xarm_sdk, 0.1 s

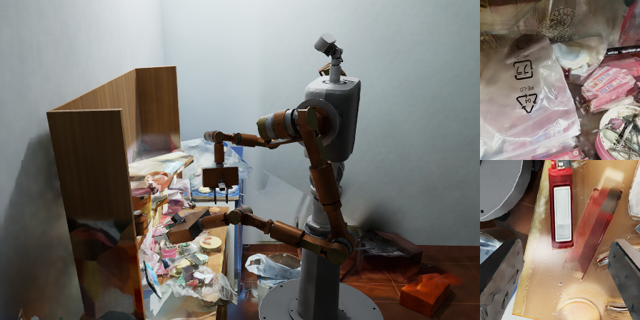R 408 17 73, -11 19 -97, 83 55 1, 41. L 419 469 150, 93 2 -37, 1 -100 -1, 84. Camera -334 1658 920, 35 -87 -34, -93 -37 0
right.set_servo_cartesian([408.2, 17.2, 73.4, 179.3, -13.0, 123.7])
right.set_gripper_position(414)
left.set_servo_cartesian([419.1, 468.7, 150.5, -178.7, -68.4, -0.5])
left.set_gripper_position(848)

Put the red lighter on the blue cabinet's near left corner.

right.set_servo_cartesian([400.5, 22.8, 58.1, 180.3, -12.5, 126.0])
right.set_gripper_position(407)
left.set_servo_cartesian([419.2, 468.9, 150.5, -178.5, -68.5, -0.6])
